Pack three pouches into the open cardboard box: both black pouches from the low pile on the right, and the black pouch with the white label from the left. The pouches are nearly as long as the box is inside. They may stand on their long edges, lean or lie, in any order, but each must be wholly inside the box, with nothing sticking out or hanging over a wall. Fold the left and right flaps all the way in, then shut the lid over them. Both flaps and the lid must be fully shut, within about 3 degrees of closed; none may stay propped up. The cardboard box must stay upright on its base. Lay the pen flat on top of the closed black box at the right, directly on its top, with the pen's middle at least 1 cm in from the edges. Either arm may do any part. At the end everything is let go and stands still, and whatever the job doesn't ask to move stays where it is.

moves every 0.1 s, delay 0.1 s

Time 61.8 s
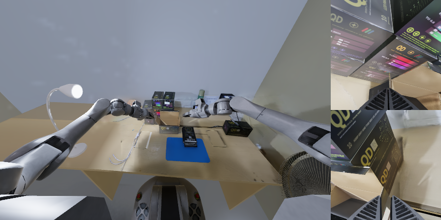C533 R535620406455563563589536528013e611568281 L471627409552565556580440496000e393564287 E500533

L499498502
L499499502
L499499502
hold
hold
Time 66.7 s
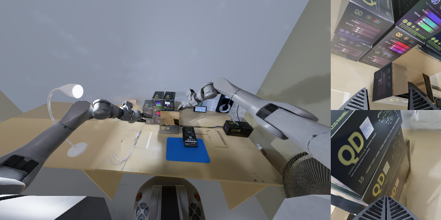C533 R524614419458573554591530529000e591563302 L462618391552564557579439496058e384565269 E500533

R499511467
R498516466
R496520468
R494525472
R493528475e504521479
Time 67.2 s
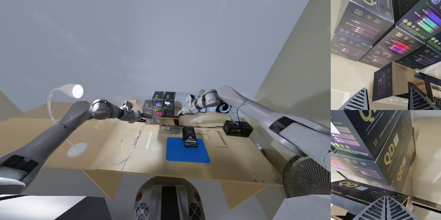C533 R522621405458573554591530530000e598570293 L462618391552564557579439496058e384565269 E500533

R494528482e499520482
R494530486
R493523491
R494517494
R496512497
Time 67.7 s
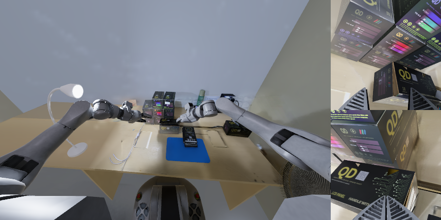C533 R519632399459573554591530529000e598577287 L462618391552564557579439496058e384565269 E500533

R497509498
R498507499
R499507499
R500505499
R500504499
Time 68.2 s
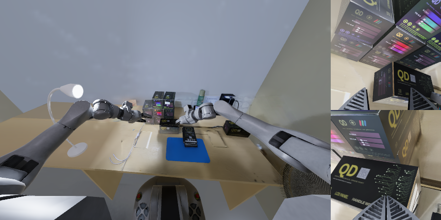C533 R518635399458573554591530529000e598578286 L462618391552564557579439496058e384565269 E500533

R500503499
R500502499
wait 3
R503490498500500500540
R506478497500500500540
R521472492500500500540
R532469488500500500526
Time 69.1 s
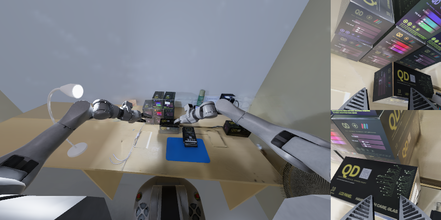C533 R520630397458573554591531529039e600576285 L462618391552564557579439496058e384565269 E500533

R545475482500500499516
R551479477500499499506
R549483477
R545486478e526481474
R526493486e512491485
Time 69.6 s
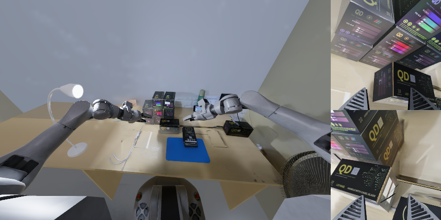C533 R541617390457572555590531530059e615567276 L462618391552564557579439496058e384565269 E500533

R508505490
R498503495
R498499497
R499499498
R499499498
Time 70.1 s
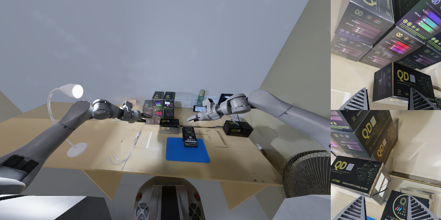C533 R545617387458573554591530530059e617565272 L462618391552564557579439496058e384565269 E500533

hold
hold
hold
hold
hold
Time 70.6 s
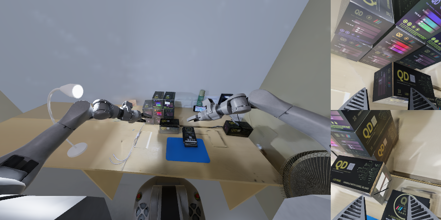C533 R545616387458573554590531530059e617565272 L462618391552564557579439496058e384565269 E500533

hold
hold
hold
hold
hold
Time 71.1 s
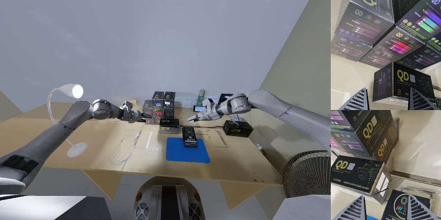C533 R545616386458573554590531530059e618565272 L462618391552564557579439496058e384565269 E500533

hold
hold
hold
hold
hold
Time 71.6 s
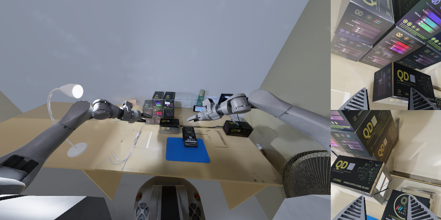C533 R545616386458573554590531530059e618565272 L462618391552564557579439496058e384565269 E500533

done
